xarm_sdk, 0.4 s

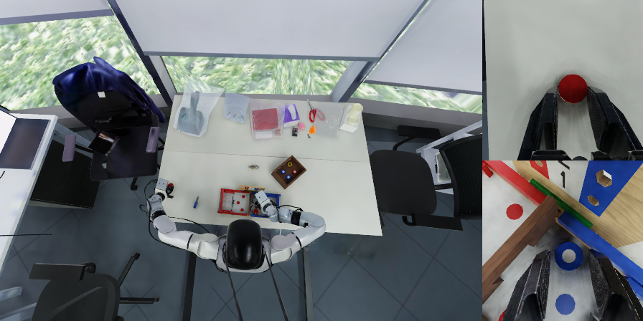R 236 -69 23, 53 40 -75, 60 -80 0, 33. L 280 415 11, 65 -12 -75, -17 -98 1, 25. Camera 70 26 1122, 32 0 -95, 5 -100 1
right.set_servo_cartesian([236.2, -69.1, 23.2, -179.7, -41.4, 36.8])
right.set_gripper_position(337)
left.set_servo_cartesian([279.7, 415.1, 11.0, 179.1, -41.5, -9.4])
left.set_gripper_position(257)

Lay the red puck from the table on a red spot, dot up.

right.set_servo_cartesian([235.8, -68.9, 40.2, -179.6, -41.7, 36.7])
right.set_gripper_position(330)
left.set_servo_cartesian([280.8, 412.9, 26.1, 178.3, -41.6, -8.9])
left.set_gripper_position(0)
